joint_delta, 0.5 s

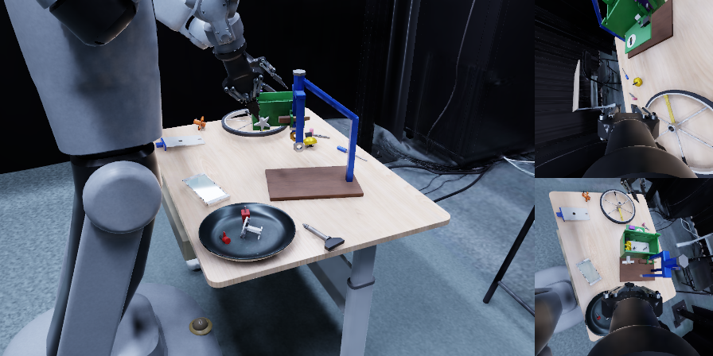R joints 70 81 -99 129 134 -29 37, 328 24 224, 35 10 -93, 90 -29 31, 0. L joints 140 11 -76 -94 0 -12 1, 541 370 153, 70 -38 -61, -60 14 -78, 31. Camera -24 -905 628, 33 81 -49, 93 -38 -1

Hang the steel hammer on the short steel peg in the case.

L514576482556261560620501
